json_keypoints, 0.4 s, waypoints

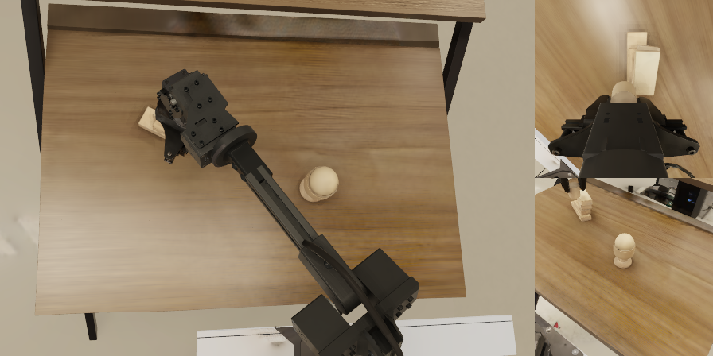R 347 210 100, 0 0 -100, 87 -49 0, 28. Camera 157 245 777, 18 -20 -96, -7 -98 19
{"arm": {"points": [346.4, 210.0, 219.6, 325.6, 221.7, 99.5, 367.7, 198.1, 99.6]}}

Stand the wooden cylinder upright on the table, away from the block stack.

{"arm": {"points": [289.2, 202.6, 211.3, 270.6, 206.6, 91.2, 307.7, 198.1, 91.3]}}
